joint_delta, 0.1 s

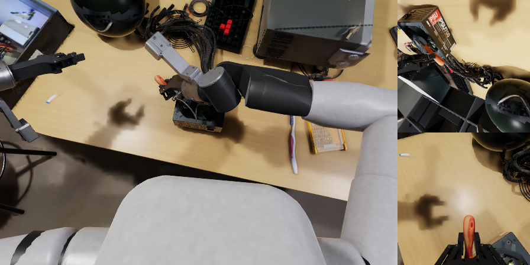R joints 72 24 -90 -105 108 37 -39, 385 133 144, 30 54 -78, 77 -62 -13, 16. L joints -104 103 109 -104 87 -42 34, 395 335 266, 56 -64 -52, 39 76 -52, 33. Camera 120 25 834, 19 1 -98, 5 -100 0

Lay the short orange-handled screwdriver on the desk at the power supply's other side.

R566394433576461539610484 L500500500500500500500501
